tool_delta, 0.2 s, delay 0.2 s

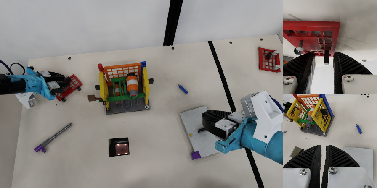R 173 481 156, -57 60 56, 82 33 47, 6. L -296 660 355, 55 71 45, -68 7 73, 25. Camera 686, 0 91 42, 100 0 0

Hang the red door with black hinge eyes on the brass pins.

R500500500500500500499 L493502508499499502499
